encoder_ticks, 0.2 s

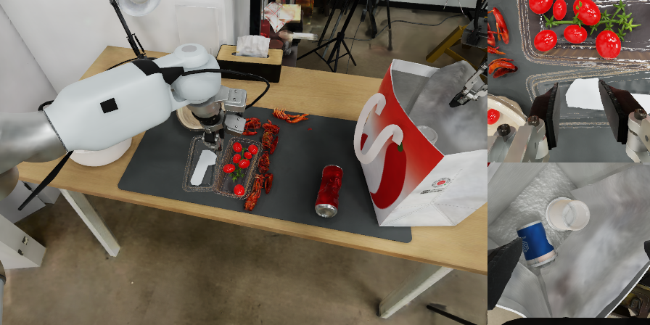R joints 70 68 -129 38 70 -26 -74, 702 -359 337, 33 4 -94, 81 -52 26, 98. L joints -37 -60 71 -70 -16 39 67, 654 149 106, 27 -3 -96, -96 -3 -27, 32. Camera 136 -28 753, 58 12 -80, 20 -98 0
2843,2818,585,2484,2844,1756,1200,98,1623,1368,2860,1251,1869,2495,2813,32

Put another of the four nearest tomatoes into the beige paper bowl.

2843,2818,585,2484,2844,1756,1200,98,1610,1372,2877,1220,1837,2521,2800,33
